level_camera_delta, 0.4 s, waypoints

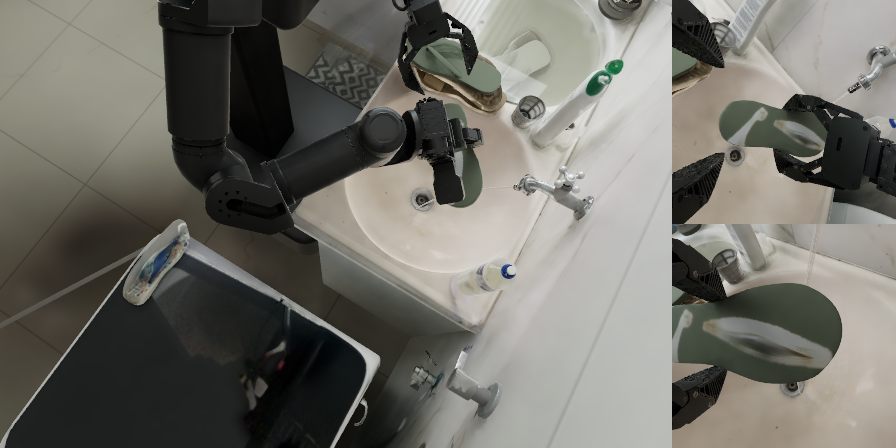R 265 903 416, 39 88 26, -90 43 -8, 71. L 250 852 523, 44 64 -63, -90 34 -28, 95. Camera 996, 1 96 26, 100 -1 0

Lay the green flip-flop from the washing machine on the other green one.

R500500500500500500488 L493511453503526490500
